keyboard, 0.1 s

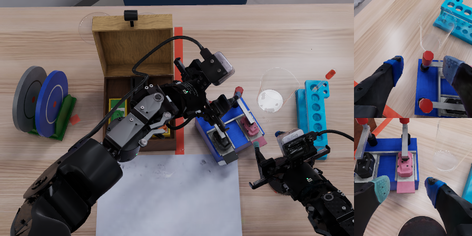R 180 815 273, -38 46 80, 90 -1 43, 43. L 103 758 366, 72 51 46, 53 2 -85, 46. Camera 901, 0 93 36, 100 0 0

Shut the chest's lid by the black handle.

R> d9 r18 s19 i1 e3 j1 L> a20 r12 w6 i2 q7 l1
